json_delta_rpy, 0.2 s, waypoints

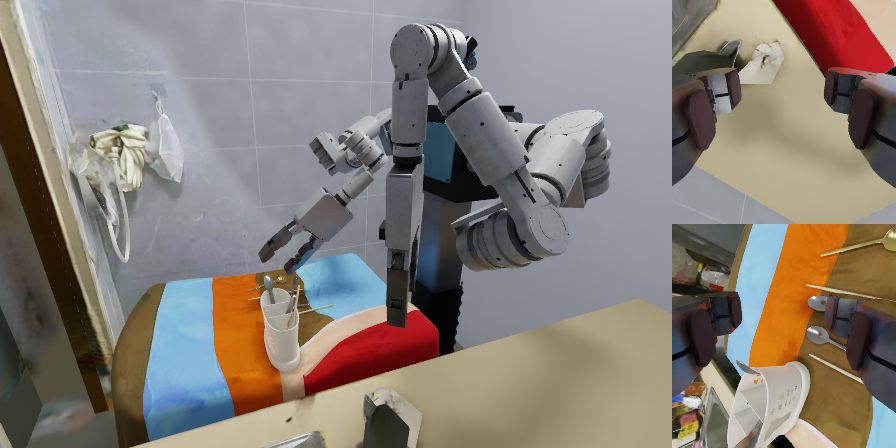R 612 -28 153, 71 -15 -69, -70 -26 -66, 101. L 441 441 259, -7 -4 -100, -66 -75 7, 102. Camera 759 927 631, -32 -88 -34, -94 34 0

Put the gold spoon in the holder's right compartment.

{"right": {"position": {"x": 11.8, "y": -42.1, "z": -39.4}, "rotation": {"roll": -20.7, "pitch": -6.3, "yaw": 12.4}}, "left": {"position": {"x": -0.2, "y": 2.4, "z": -0.2}, "rotation": {"roll": 0.1, "pitch": 0.0, "yaw": 0.2}, "grip": 0.99}}
